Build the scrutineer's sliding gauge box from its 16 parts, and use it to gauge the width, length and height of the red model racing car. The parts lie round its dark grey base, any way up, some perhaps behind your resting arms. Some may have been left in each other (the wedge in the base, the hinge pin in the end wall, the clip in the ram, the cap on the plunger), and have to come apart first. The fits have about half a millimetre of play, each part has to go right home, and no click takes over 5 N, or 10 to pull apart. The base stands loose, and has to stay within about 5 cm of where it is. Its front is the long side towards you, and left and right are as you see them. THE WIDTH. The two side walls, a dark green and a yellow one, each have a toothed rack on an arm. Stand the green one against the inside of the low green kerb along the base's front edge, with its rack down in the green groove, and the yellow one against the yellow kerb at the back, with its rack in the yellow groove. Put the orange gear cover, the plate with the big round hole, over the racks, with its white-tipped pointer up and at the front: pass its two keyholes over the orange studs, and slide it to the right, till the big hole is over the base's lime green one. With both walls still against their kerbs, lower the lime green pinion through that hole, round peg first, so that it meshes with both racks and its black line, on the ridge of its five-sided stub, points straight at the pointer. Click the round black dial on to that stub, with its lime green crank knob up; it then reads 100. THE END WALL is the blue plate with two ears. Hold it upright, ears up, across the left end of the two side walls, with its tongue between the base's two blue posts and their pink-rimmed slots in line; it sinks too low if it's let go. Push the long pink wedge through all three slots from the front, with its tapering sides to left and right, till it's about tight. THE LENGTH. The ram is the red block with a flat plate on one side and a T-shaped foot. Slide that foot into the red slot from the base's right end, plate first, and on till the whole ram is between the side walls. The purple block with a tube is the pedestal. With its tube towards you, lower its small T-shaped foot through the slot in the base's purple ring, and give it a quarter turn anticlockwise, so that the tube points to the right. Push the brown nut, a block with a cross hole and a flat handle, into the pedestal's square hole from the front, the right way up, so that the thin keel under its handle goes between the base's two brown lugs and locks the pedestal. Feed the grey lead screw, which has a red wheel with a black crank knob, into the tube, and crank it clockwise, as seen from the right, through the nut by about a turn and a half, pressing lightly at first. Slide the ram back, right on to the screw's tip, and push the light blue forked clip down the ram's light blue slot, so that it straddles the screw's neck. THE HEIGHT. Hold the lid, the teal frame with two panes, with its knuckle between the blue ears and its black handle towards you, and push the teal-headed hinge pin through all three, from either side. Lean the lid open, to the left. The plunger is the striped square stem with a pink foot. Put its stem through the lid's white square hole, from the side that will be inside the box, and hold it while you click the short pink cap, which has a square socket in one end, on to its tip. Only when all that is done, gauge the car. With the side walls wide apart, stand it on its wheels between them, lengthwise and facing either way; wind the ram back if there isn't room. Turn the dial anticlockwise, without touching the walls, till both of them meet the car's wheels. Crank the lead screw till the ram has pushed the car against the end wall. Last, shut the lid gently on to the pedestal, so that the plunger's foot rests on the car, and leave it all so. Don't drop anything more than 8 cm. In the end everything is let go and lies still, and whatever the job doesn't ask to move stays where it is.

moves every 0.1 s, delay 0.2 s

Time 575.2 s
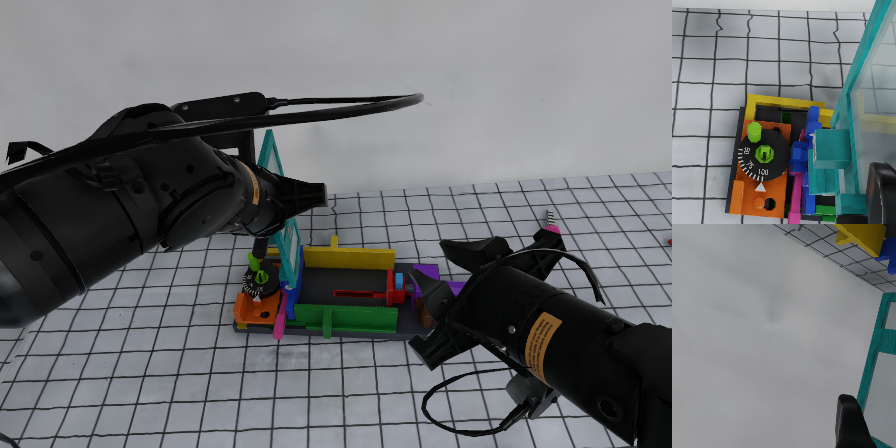C547 R519579310462546580421528446033 L479578332506573568600491500007

R498502499498500501500 L503491507505503502494
R497504498496500502500 L503491507505503502494
R495506497495501503500 L503491507505503502494
R495505498496500502500 L503492507505502501494
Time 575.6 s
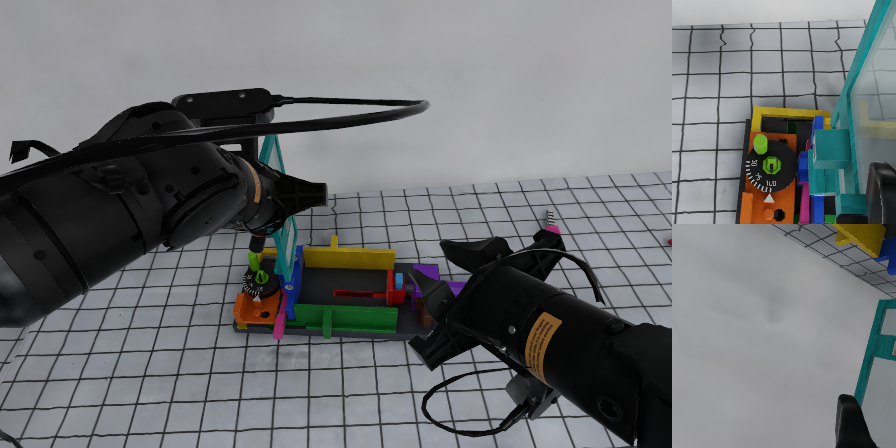C547 R519580310462547579420527446033 L479578332506572569600493499007

R496502500 L504492506504502501494
R496500500 L504494504503502500494
R496499500 L503497502
R496498501
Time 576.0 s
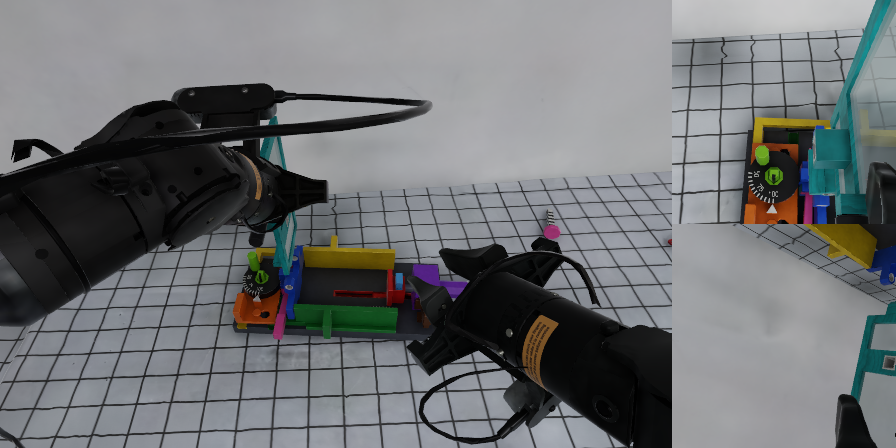C547 R519582309462550578420525446033 L479576334506570571600494497007

R496498501
R497498500
R497499500
R498499500
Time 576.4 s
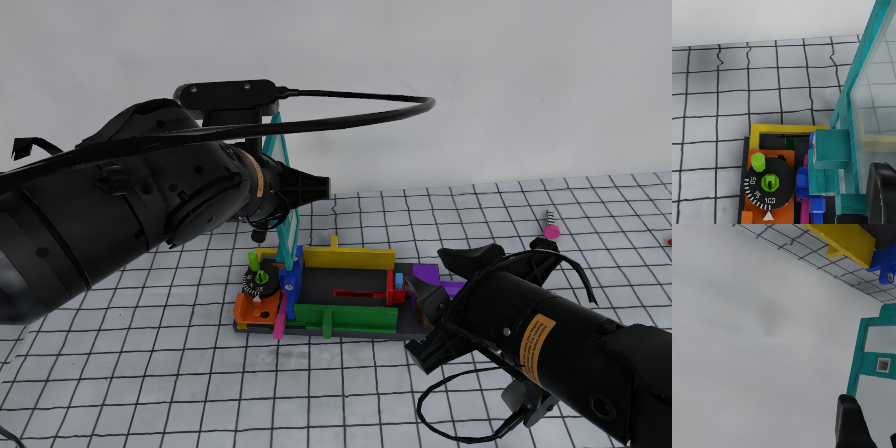C547 R518581310462550578420524446033 L480576334507569572600494497007

hold
hold
R493508496493502504500
R486517492487503508500
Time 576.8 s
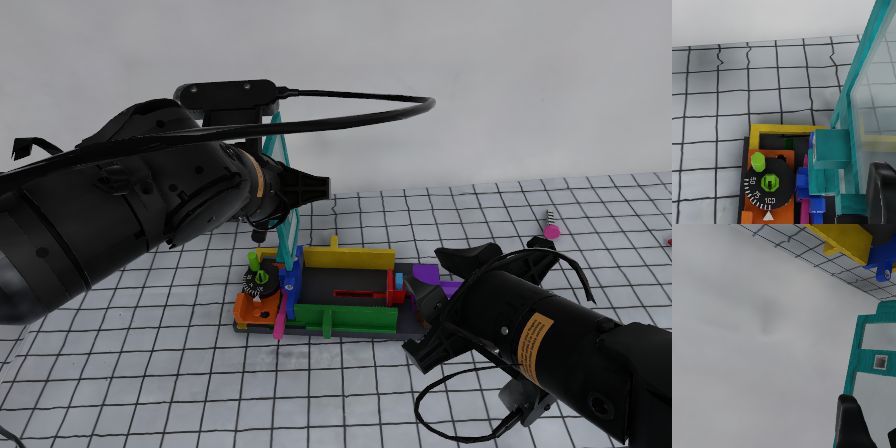C547 R517581309461550578420524445033 L480576334507569572600494496007

R480523489481505511500
R478524487479506513500
R477523485478507513500
R477522484478507513500
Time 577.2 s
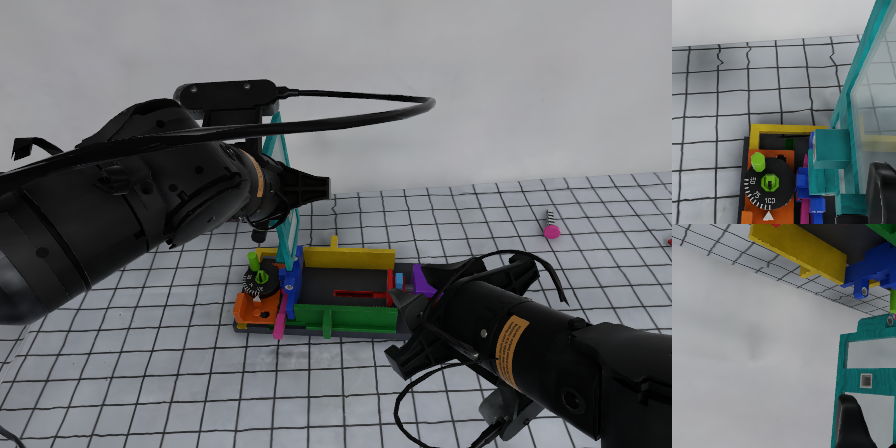C547 R512588307460560569415505447033 L480576334507569572600494496007

R477521484478508513500
R476521484479509513500
R476519483479509513500
R476518483479510513500
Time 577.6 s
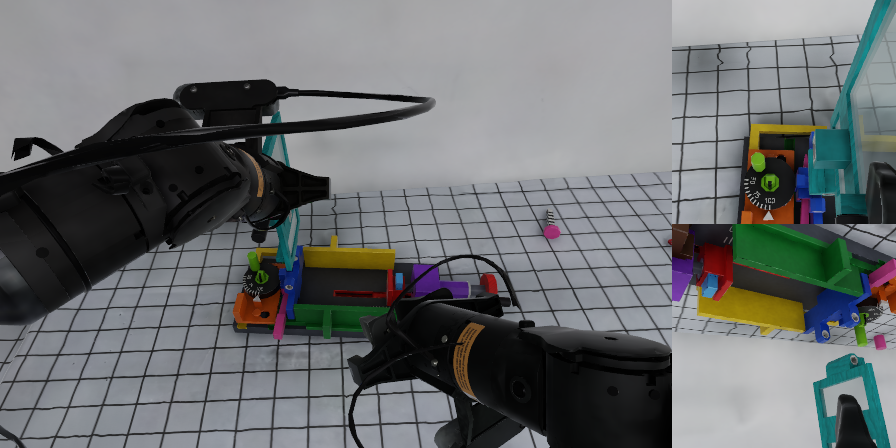C547 R504596302457569558412482456033 L480576334507569572600494496007

R475516483478510513500
R475516483478510513500
R475515483479511513500
R475514483479512512500
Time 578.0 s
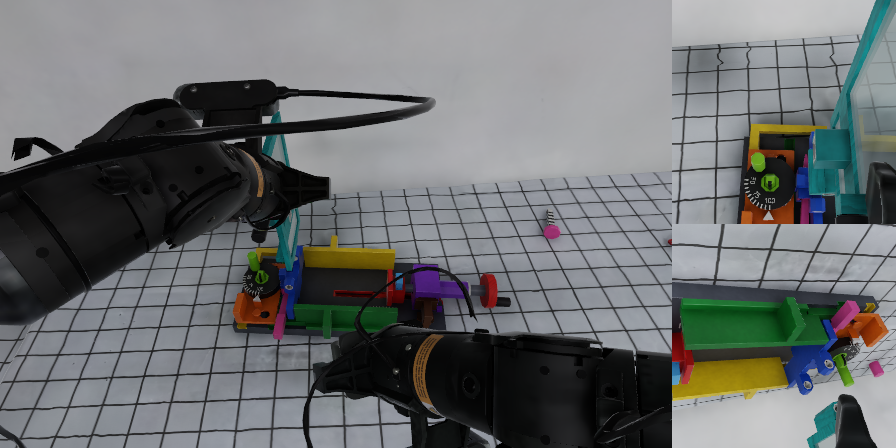C547 R497601297454575548411465470033 L480576334507569572600494496007

R475512484479512512500
R474511484479512512500
R474511484479512512500
R474510485479513512500
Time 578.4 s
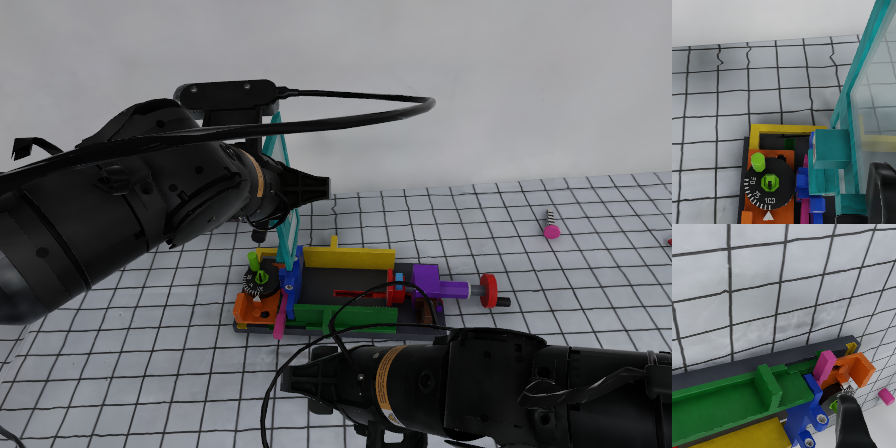C547 R490606293450579537414450490033 L480576334507569572600494496007

R474509486479514511500
R474508486479514511500
R475508487479514511500
R475508487479514511500
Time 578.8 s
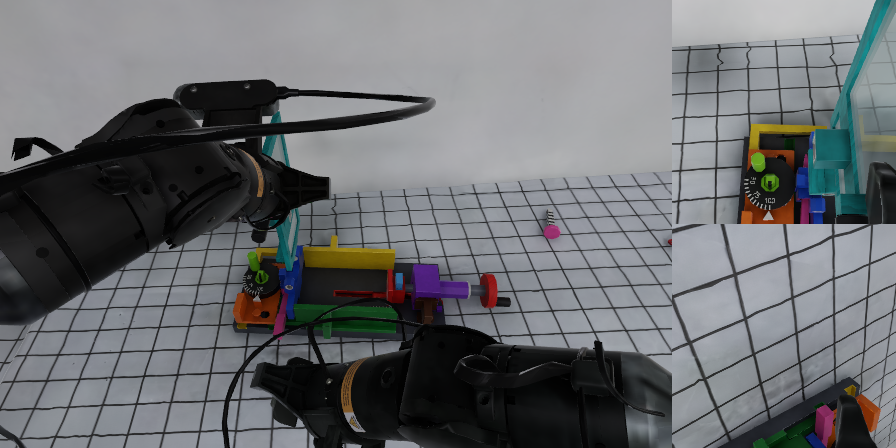C547 R481610288446580527420442514033 L480576334507569572600494496007

R475507489480515510500
R475506490480516510500
R475506491480516510500
R475506491480516510500
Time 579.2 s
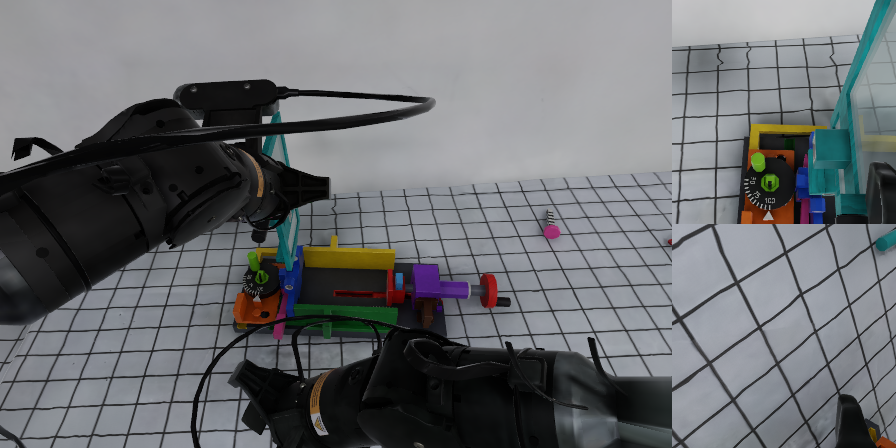C547 R474613285442579519430440538033 L480576334507569572600494496007

R476505492480516509500
R476505493480516509500
R477505494480517509500
R477505495480517509500
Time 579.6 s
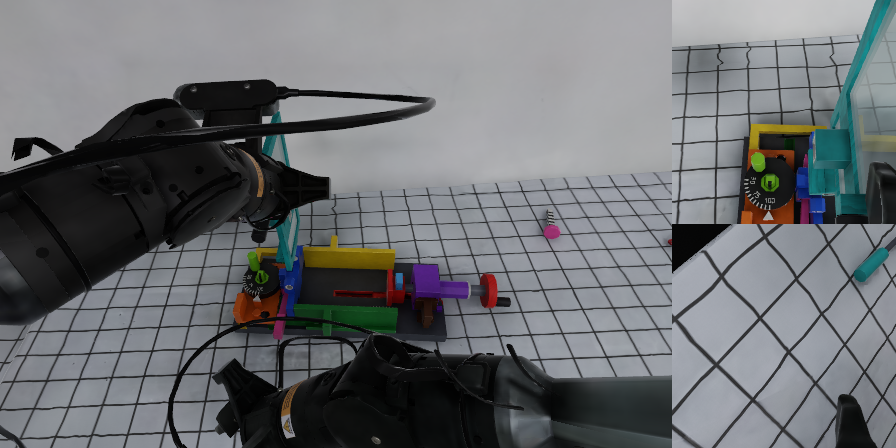C547 R465617282437577512445446564033 L480576334507569572600494496007

R478506496480518508500
R478506497480518508500
R479506498480518507500
R480506499481518507500
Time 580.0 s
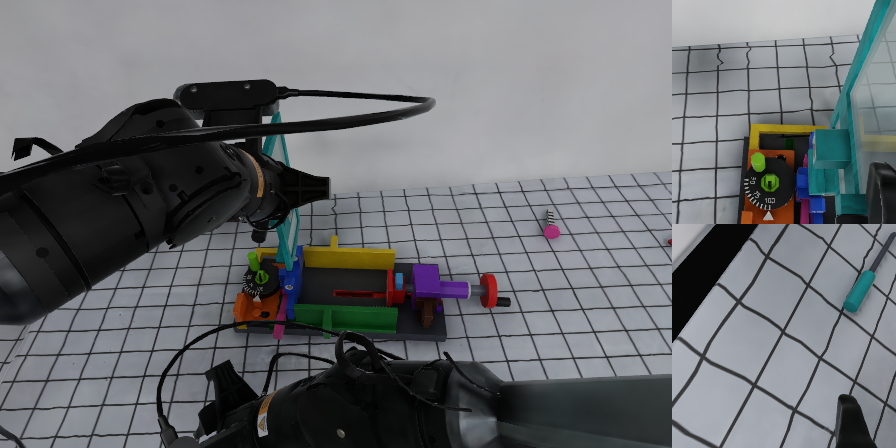C547 R458620281434574508463457582033 L480576334507569572600494496007

R481507500481518507500
R481507501481518507500
R482508502481518506500
R484507502483517506500
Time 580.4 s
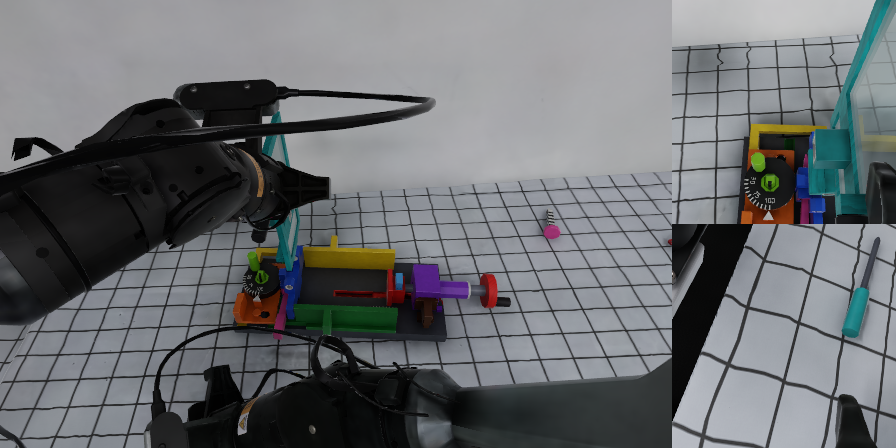C547 R453624282431572507480471593033 L480576334507569572600494496007

R488505501487513504500
R490503501489511504500
R492502501490510503500
R492502501491509503500
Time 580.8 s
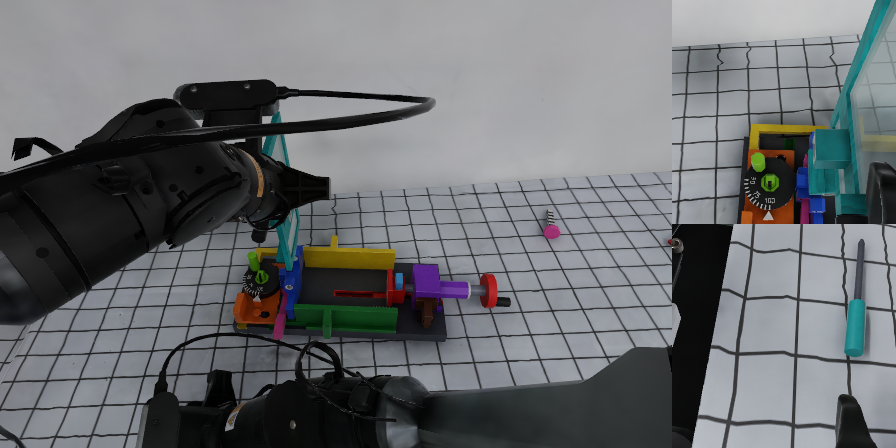C547 R449627282429570507497486599033 L480576334507569572600494496007

R492502501491509503500
R494501500493507502500
R495501500493507502500
R495501500493507502500
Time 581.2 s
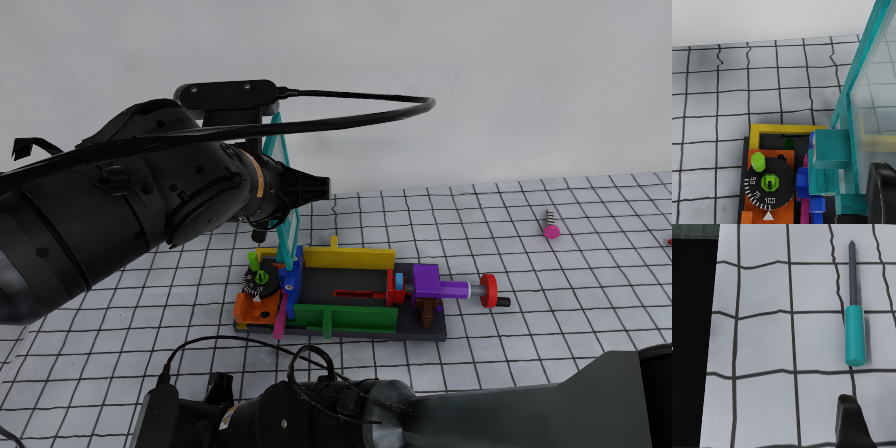C547 R447629283428569508505493600033 L480576334507569572600494496007

R496500500495505502500
R497498500497503502500
R498497499
R499496499
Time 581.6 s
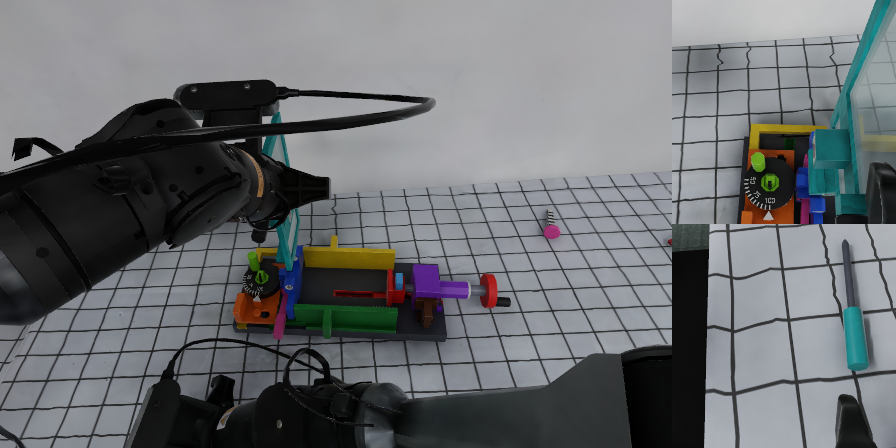C547 R446630283428569508511499599033 L480576334507569572600494496007

R499497499
R499497499
R500498499
R500498499
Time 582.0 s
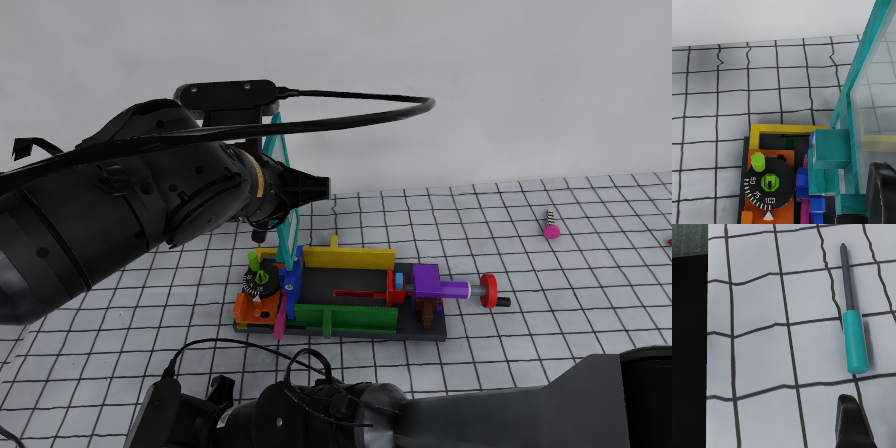C547 R446630283428568508511499599033 L480576334507569572600494496007

hold
hold
hold
R497501501
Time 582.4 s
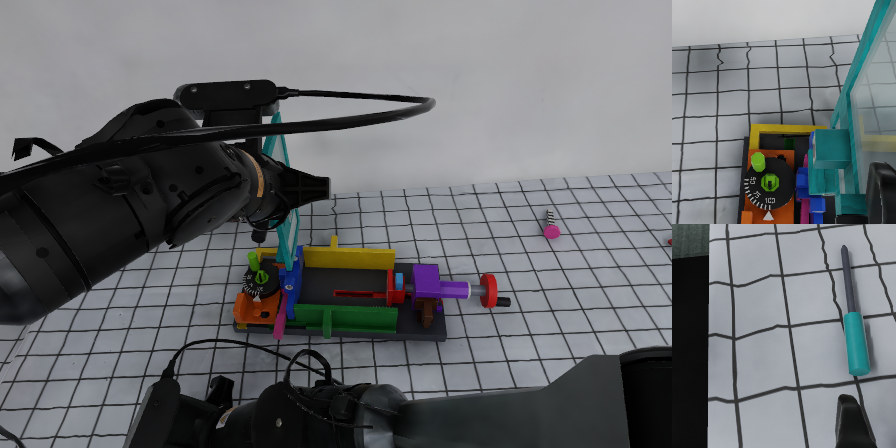C547 R446630283427568508511499599033 L480576334507569572600494496007

R494504501
R486511502
R479519503
R476525503
R475526503
R478523503
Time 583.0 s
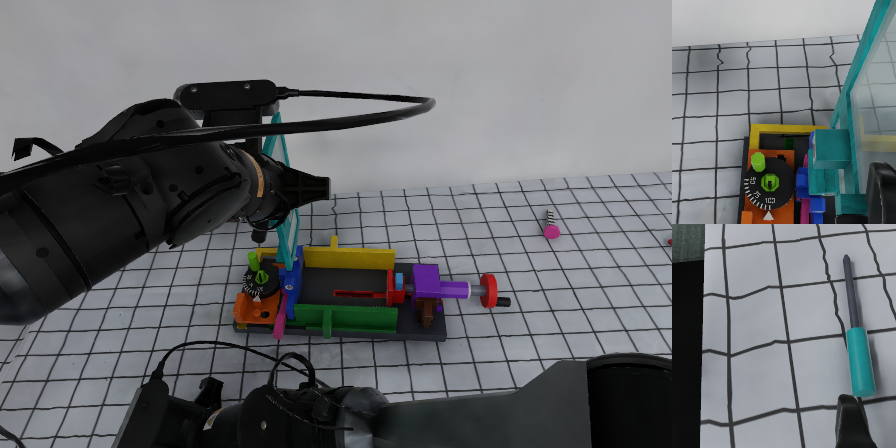C547 R440634284427568508511499599033 L480576334507569572600494496007

R482519503
R488513502
R492508500
R496505499
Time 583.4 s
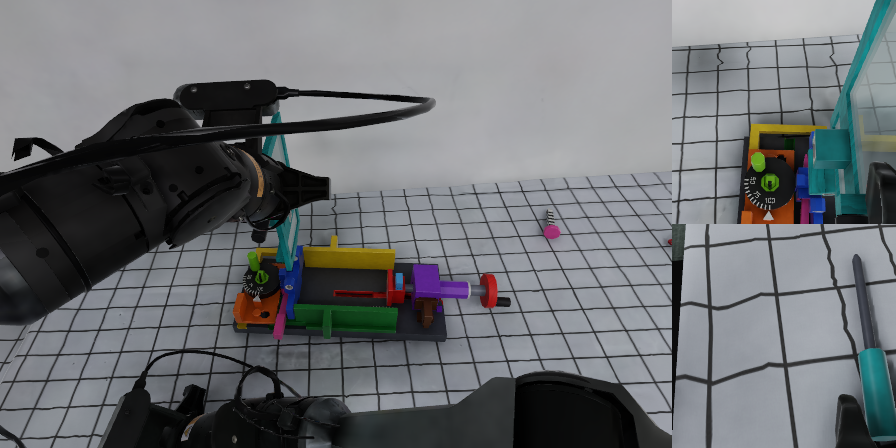C547 R434640285427568509511499599033 L480576334507569572600494496007

R498504499
R500504499
R500504499
R500504499500499500467
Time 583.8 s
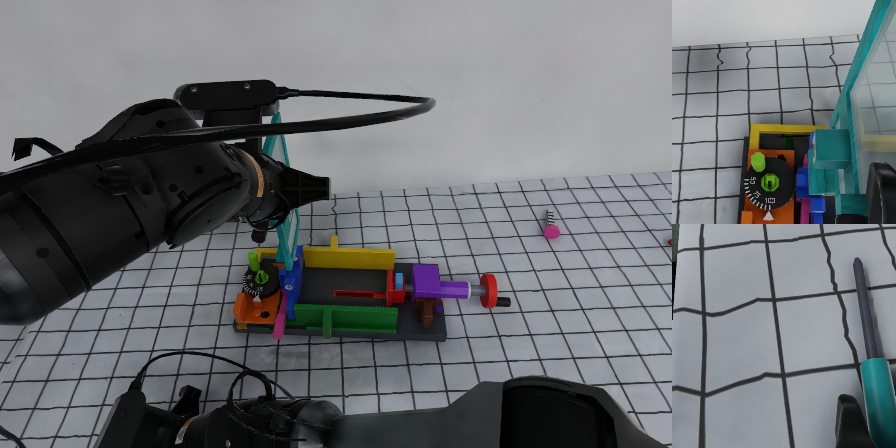C547 R433640285427568509511499599033 L480576334507569572600494496007

R500504499500499500467
R500503499500499500481
R502506499
R502505499
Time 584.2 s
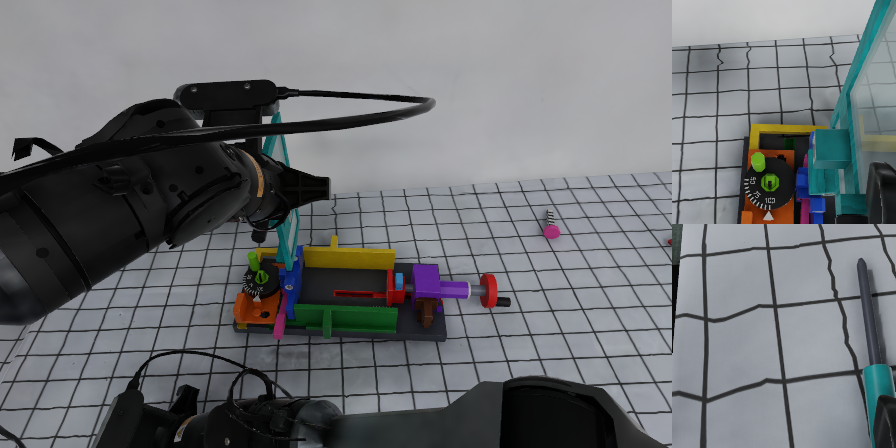C547 R432640285426567509511499599000 L480576334507569572600494496007

R502504499
R502498500
R502493500
R502483499
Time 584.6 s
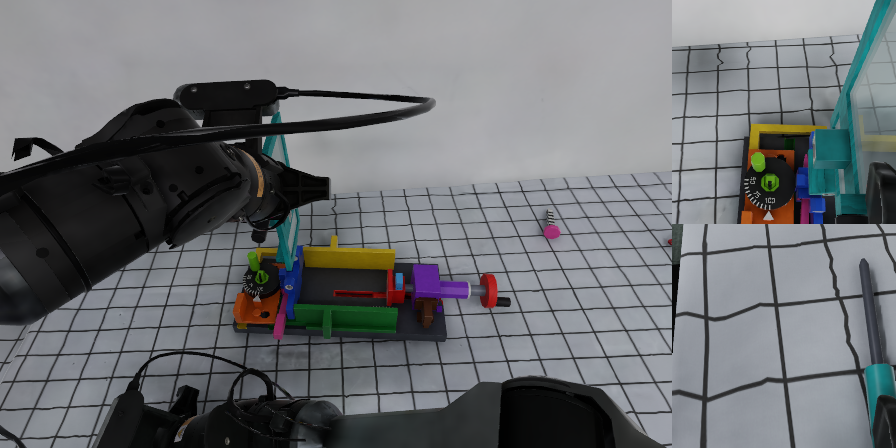C547 R432640285426567509511498599000 L480576334507569572600494496007

R502474500
R501475500
R499479501
R497484502
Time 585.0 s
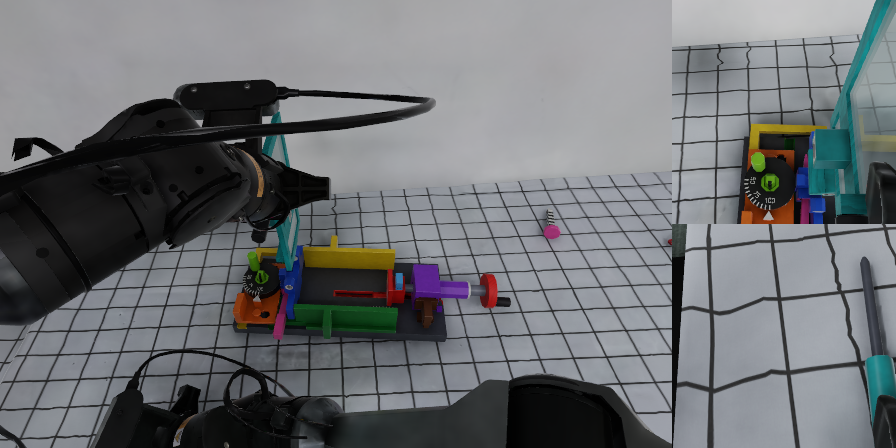C547 R434638284428569508510499599000 L480576334507569572600494496007

R497487502
R497487502
R497486502
R497488501
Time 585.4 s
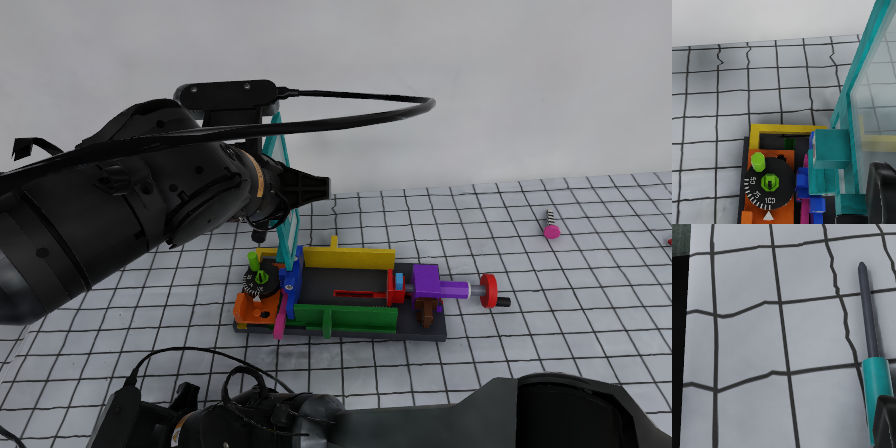C547 R434637284428569508510499599000 L480576334507569572600494496007

R498491501
R499496501
hold
hold
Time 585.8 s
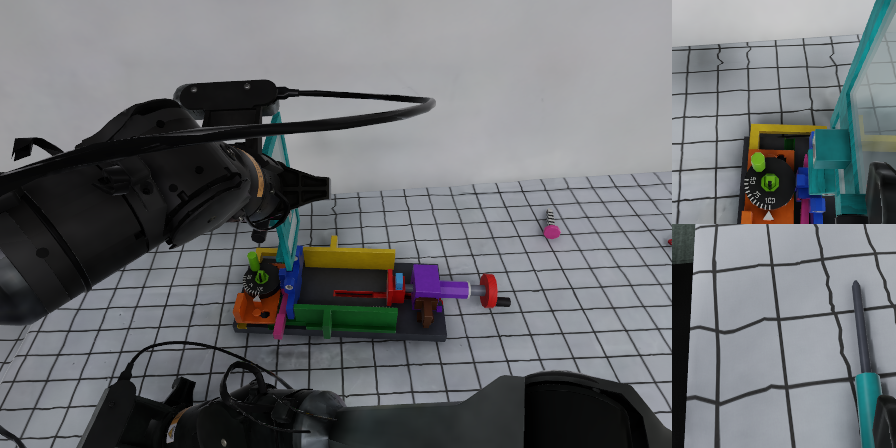C547 R433634285427568508510499599000 L480576334507569572600494496007

hold
R500501500500501500530
R500501500500500500530
R500501500500500500521
hold
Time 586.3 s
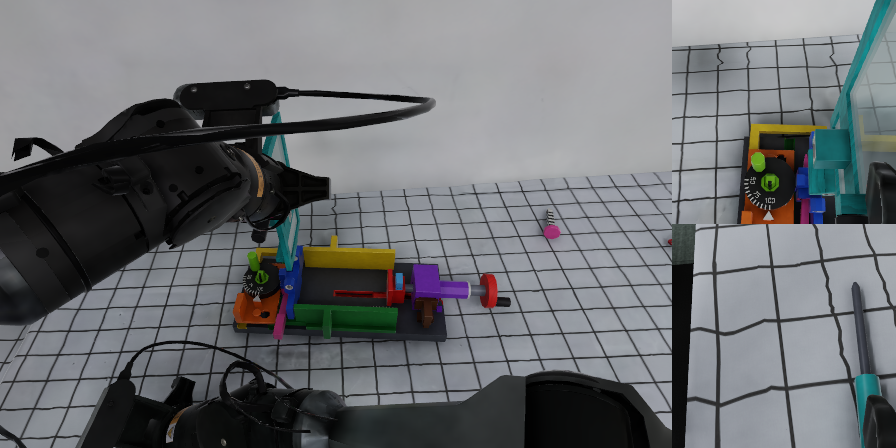C547 R433634285427568508511499599028 L480576334507569572600494496007

hold
hold
hold
R503498500
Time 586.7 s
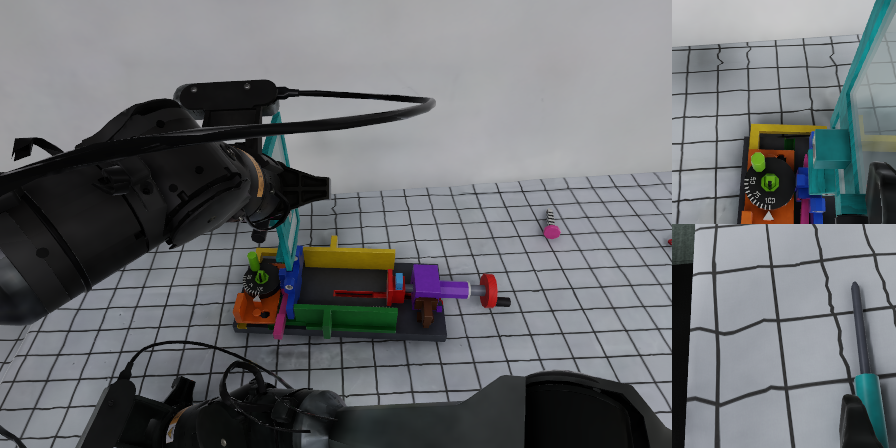C547 R433634285427568508510499599029 L480576334507569572600494496007

R506495501
R513490500
R519485500
R518486499
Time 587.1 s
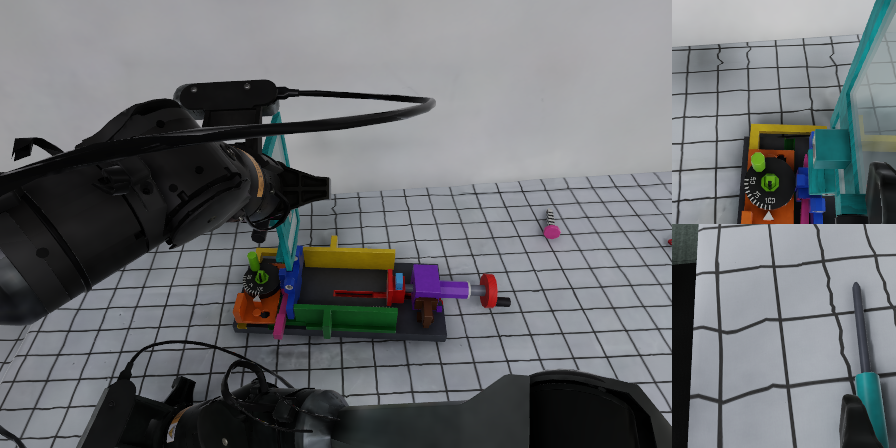C547 R435632284427568508509499600029 L480576334507569572600494496007

R514489502
R508495503
R505499503
R503501503
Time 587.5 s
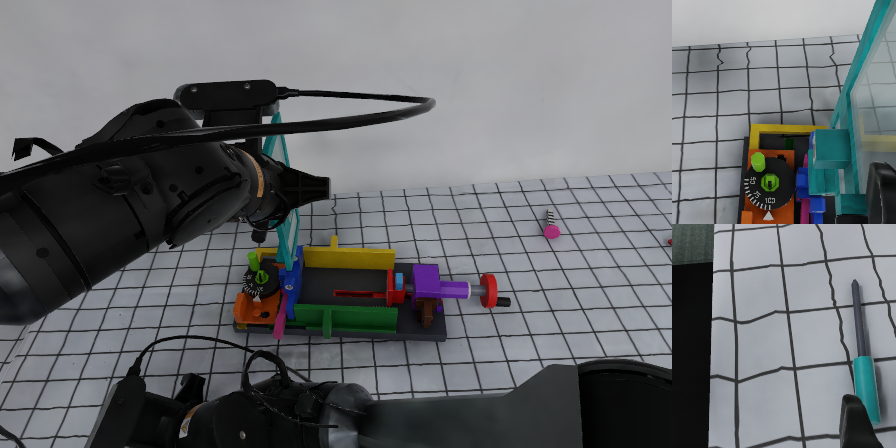C547 R438628283427568507509499600029 L480576334507569572600494496007

R503501503
R503501503
R503501503
R502501503
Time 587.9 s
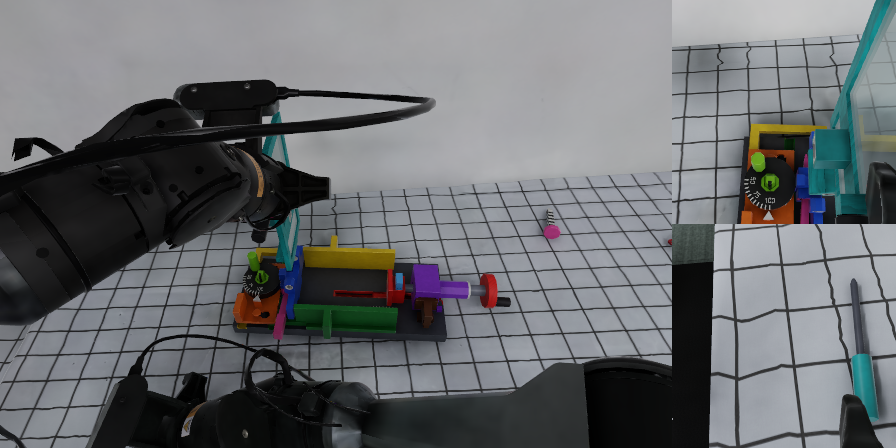C547 R439628283427568507509499600029 L480576334507569572600494496007

R500500503
hold
hold
hold
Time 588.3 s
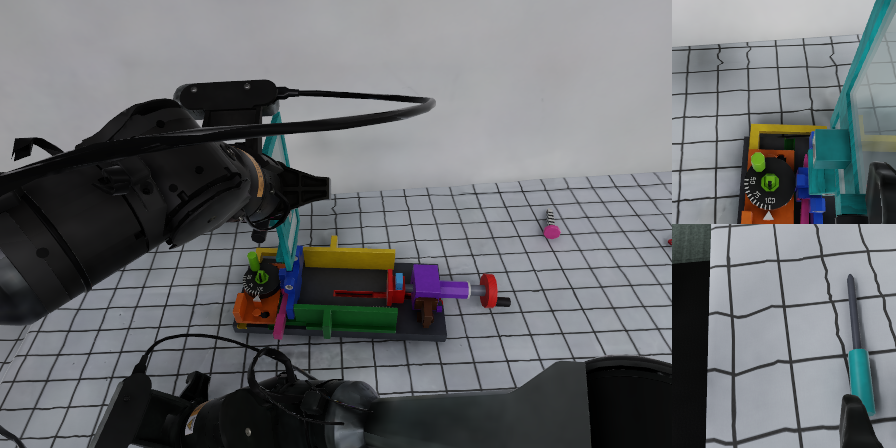C547 R439628284427568508510499600029 L480576334507569572600494496007

hold
R499503499
R498507499500501499500
R496515499
R494523499499502499500
R492527500
R492524499
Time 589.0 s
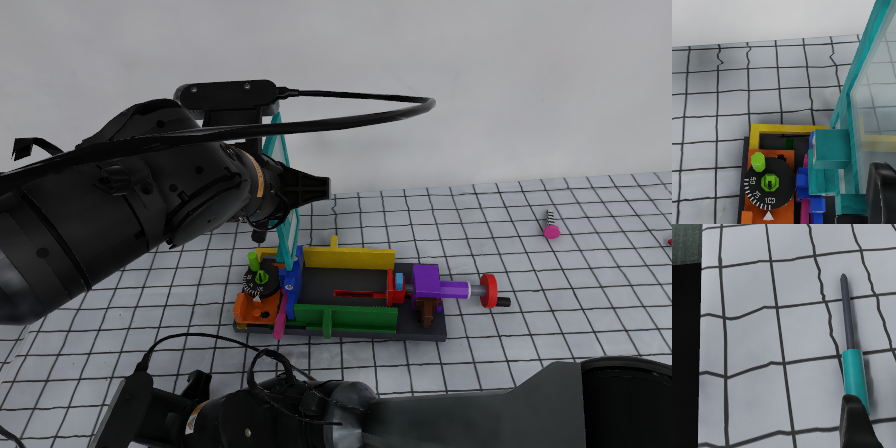C547 R439631285427568510512499599029 L480576334507569572600494496007

R492517498
R491513498
R491511497
R491510497
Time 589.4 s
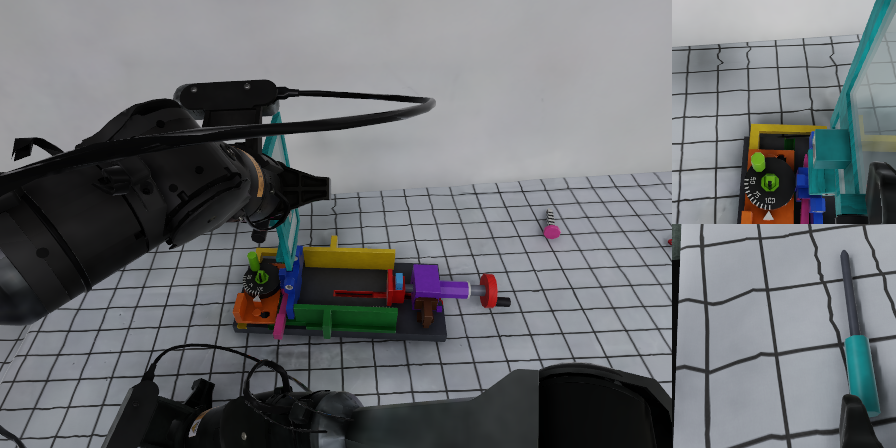C547 R437637286428568510513500599029 L480576334507569572600494496007

R493508496
R492507495
R492508495
R492508495
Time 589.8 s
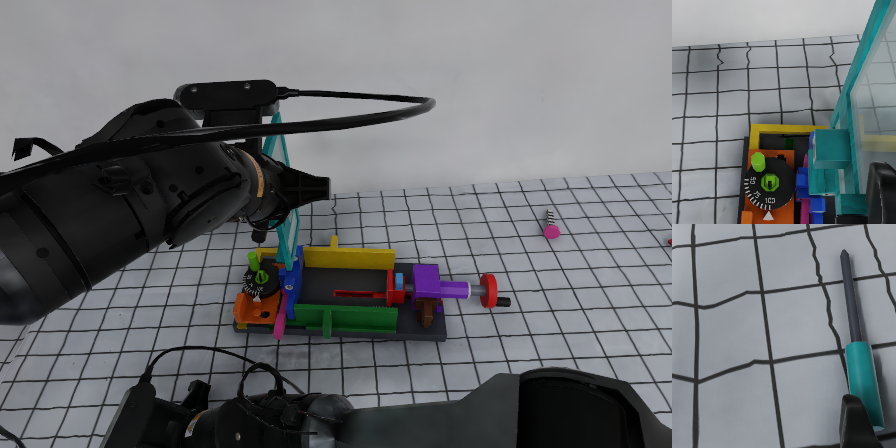C547 R435639286428568510514499599029 L480576334507569572600494496007

R494507495
R495506495
R496505494
R497504494
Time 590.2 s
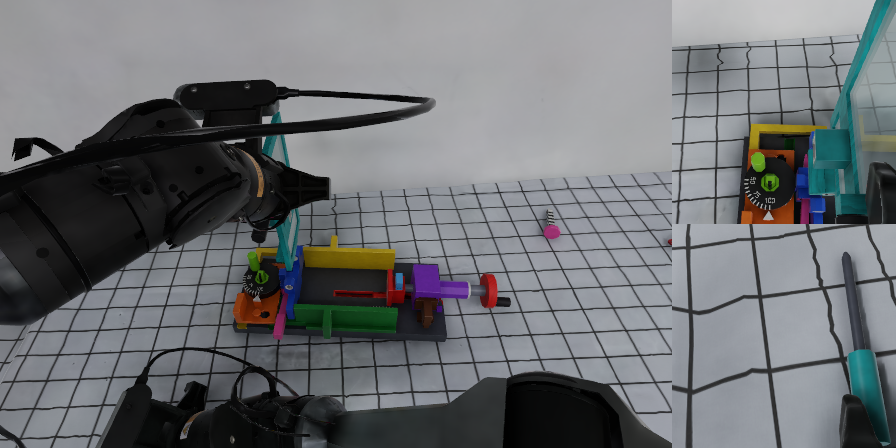C547 R433640287427568511514499599029 L480576334507569572600494496007

R498504493
R498504494
R498504494
R498503495
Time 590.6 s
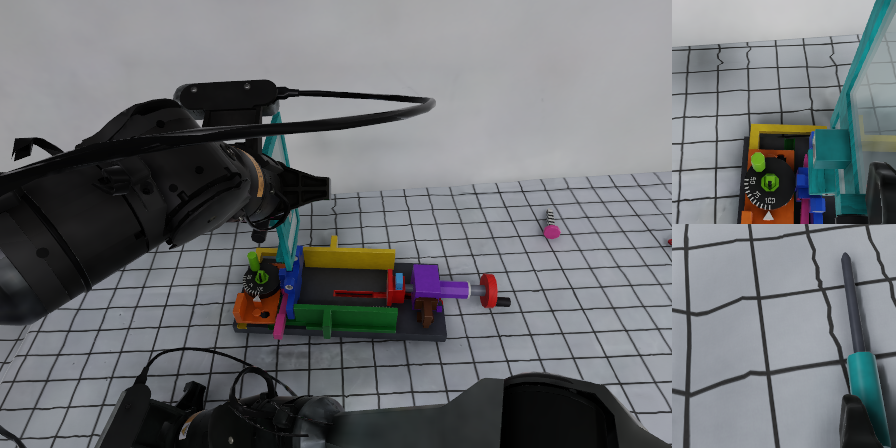C547 R433641286427568510513499599029 L480576334507569572600494496007

R499502496
R499501498
hold
hold
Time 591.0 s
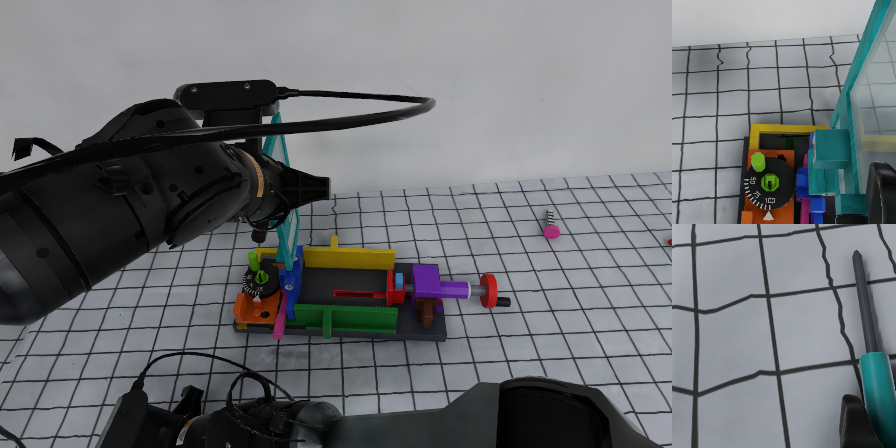C547 R433641286428568510513499599029 L480576334507569572600494496007

hold
hold
hold
R500501499
R500502499
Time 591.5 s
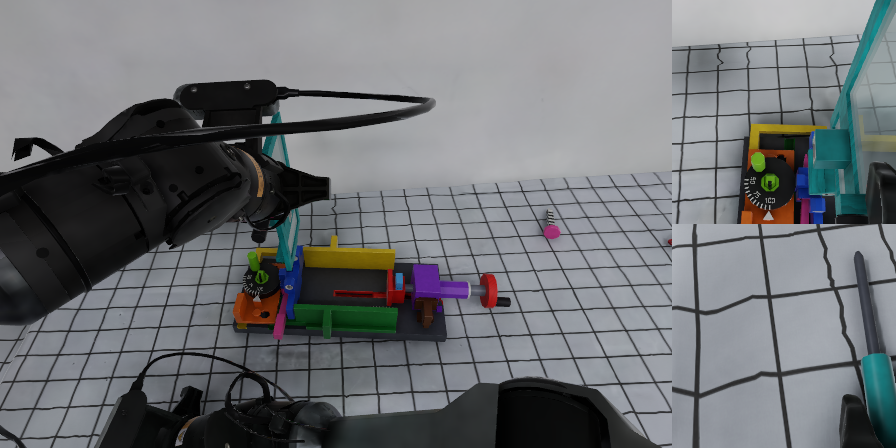C547 R433641285428568510513499599029 L480576334507569572600494496007

R499504499
R499504498
R499503498
hold
hold
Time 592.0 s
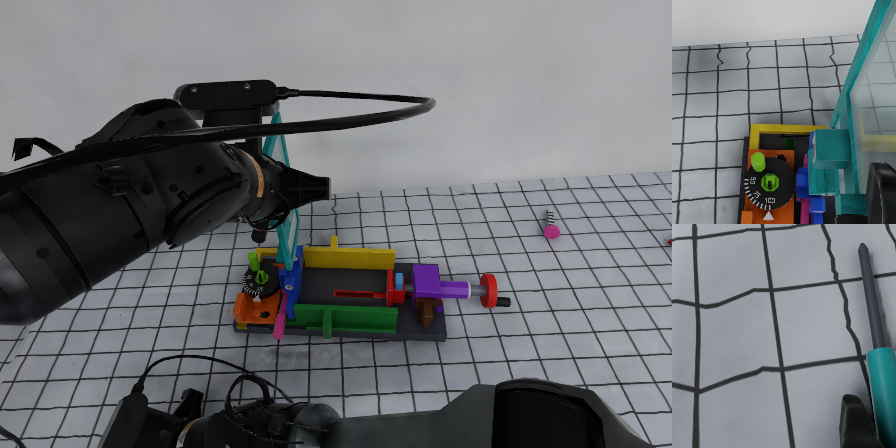C547 R433643285428569509512500599029 L480576334507569572600494496007

hold
hold
hold
hold
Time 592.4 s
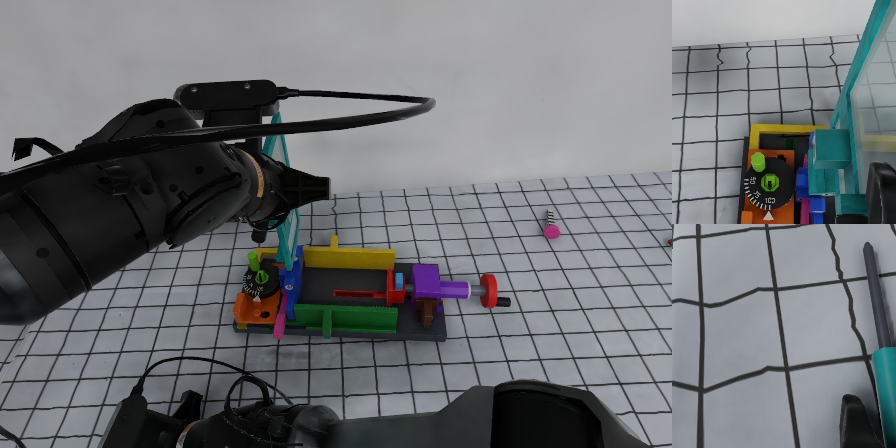C547 R433643284428569509512500599029 L480576334507569572600494496007

hold
hold
hold
hold
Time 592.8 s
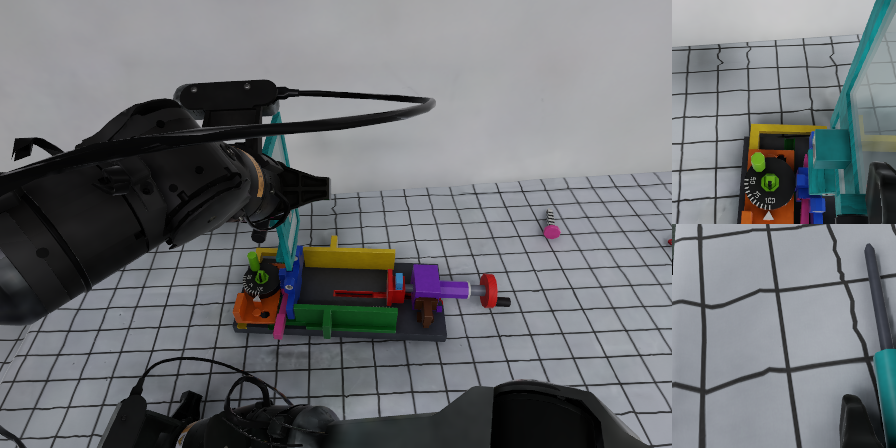C547 R432643285428569509512500599029 L480576334507569572600494496007

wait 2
R500499500
R500498500
R500498500
hold
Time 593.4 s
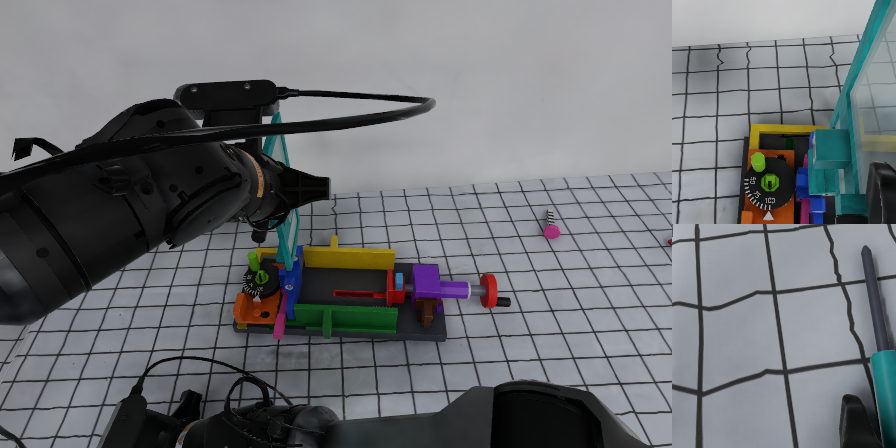C547 R432643285428568510512499599029 L480576334507569572600494496007

R500498500
R500498500
R500498500500500500470
R500498500500500500470
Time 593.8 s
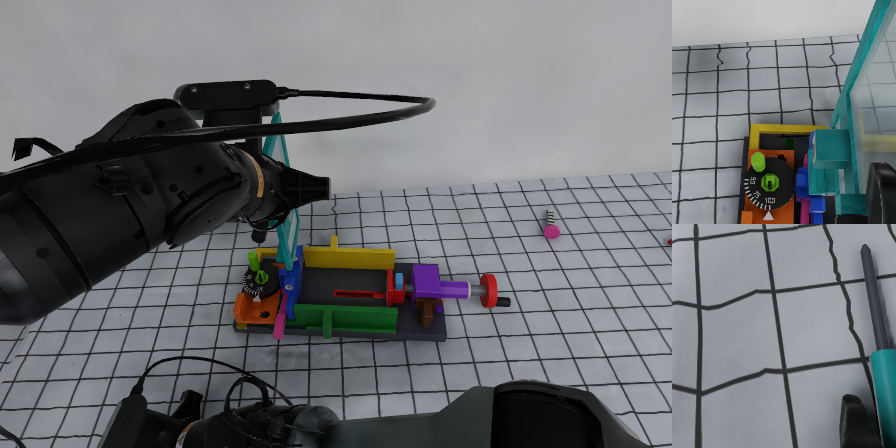C547 R432643285428569510513499599029 L480576334507569572600494496007

R500498500500500500485
R500498500500500500489
R500498500500500500489
R500499500500500500489
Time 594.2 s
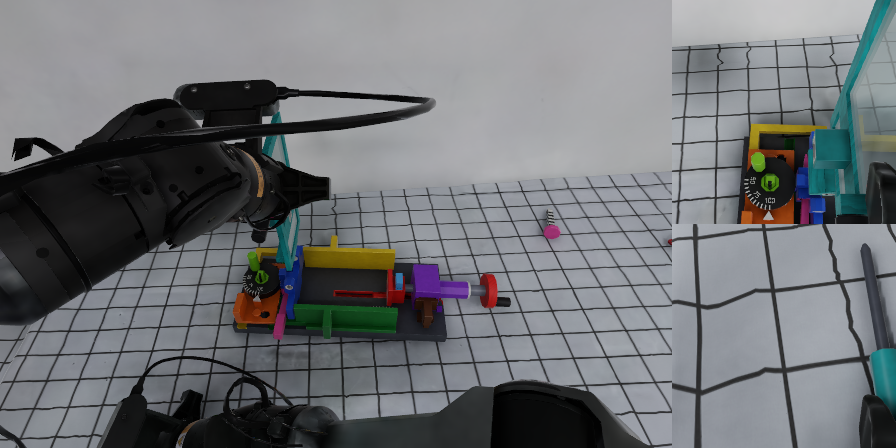C547 R433643285428569510513499599012 L480576334507569572600494496007

R500499499
hold
hold
hold
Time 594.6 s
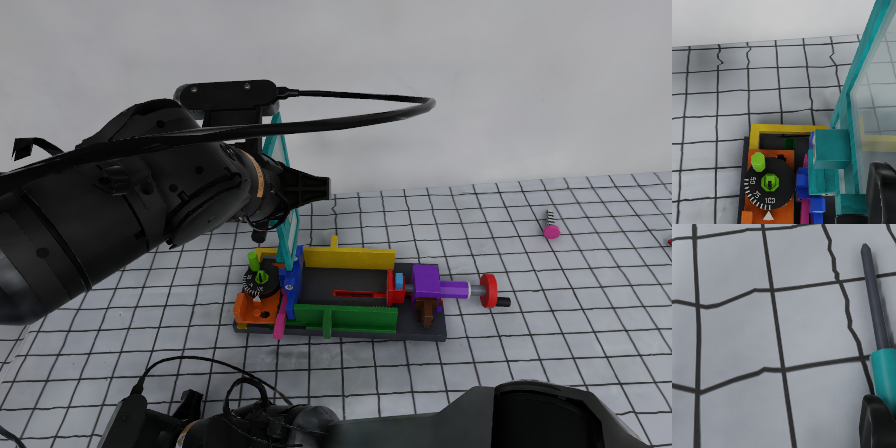C547 R432642285428569510513499599012 L480576334507569572600494496007

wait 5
R500498500
R500496500
R501488500
R501481499
R501479499
R500480499
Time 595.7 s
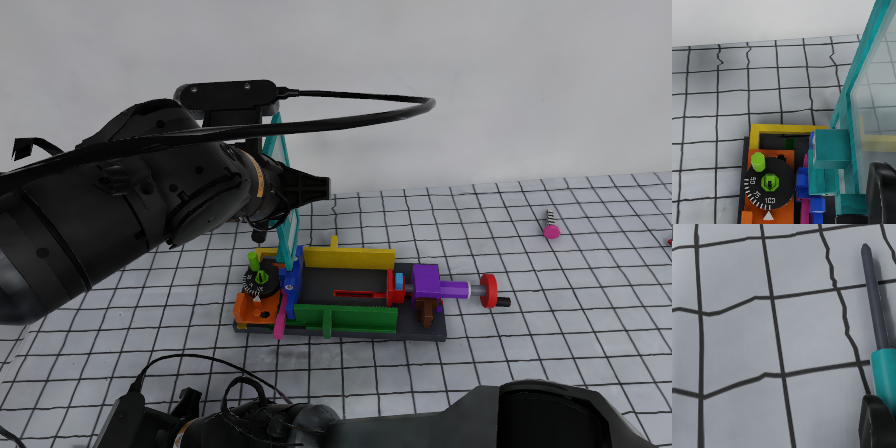C547 R433639285428569510513499599012 L480576334507569572600494496007

R500487499
R499493499
R499497500
R499498500
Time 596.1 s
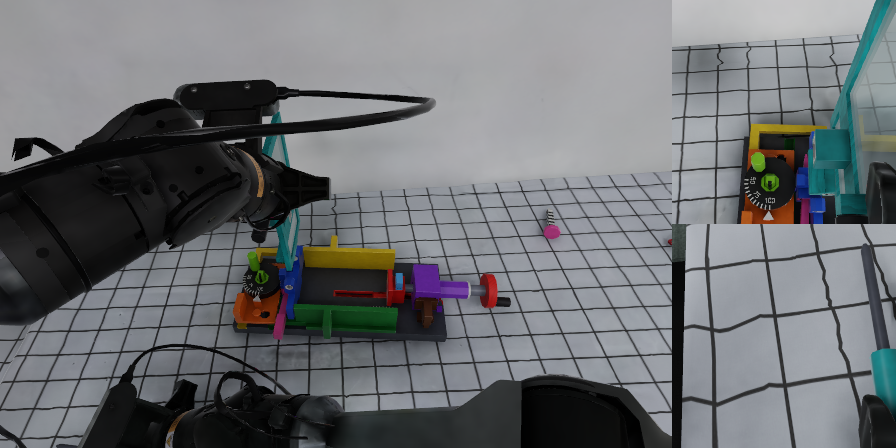C547 R433635285428569510513499599012 L480576334507569572600494496007

R499498500
R498498500
R498498501
hold
hold
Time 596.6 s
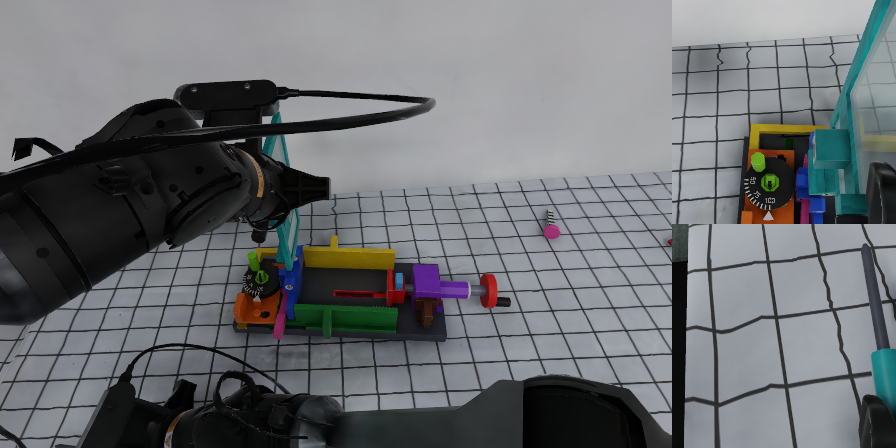C547 R433634285428569510513499599012 L480576334507569572600494496007

hold
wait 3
R501500501498503501490 L499502500
R501498501496505502490 L498505501
R502496502493511505490 L497512501
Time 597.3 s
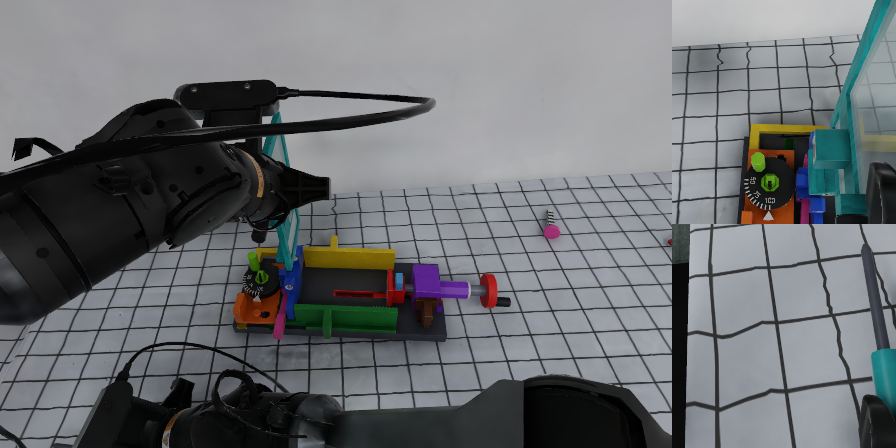C547 R432634285428569510514500599012 L480576334507570572600494496007

R502492504490516508490 L497517502
R503488506488520510490 L497515502
R504487508488521511490 L497510502
R507487509488522511490 L496504503
